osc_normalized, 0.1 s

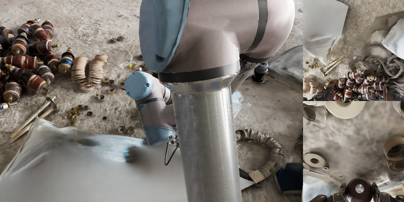R 556 -315 27, 40 -58 -71, 82 57 -1, 47. L 366 362 413, 48 -1 -88, -1 100 -2, 88. Camera -118 0 714, 70 -22 -68, -30 -95 0

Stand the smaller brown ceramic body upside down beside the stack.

[0.023, -0.025, 0.094, 0.052, -0.004, -0.035, 0.84, 0.000, 0.000, 0.000, 0.000, 0.000, 0.000, -1.00]
